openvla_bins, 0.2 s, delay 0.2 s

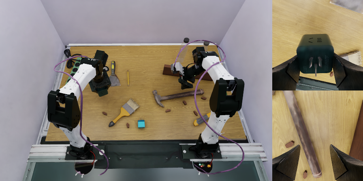R 270 -41 999, -53 40 75, 7 -86 51, 58. L -197 -10 964, -13 27 95, 91 -34 22, 58. Camera 942, 0 -50 -87

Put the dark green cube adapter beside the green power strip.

128 129 133 129 128 129 179 89 114 143 133 94 83 49
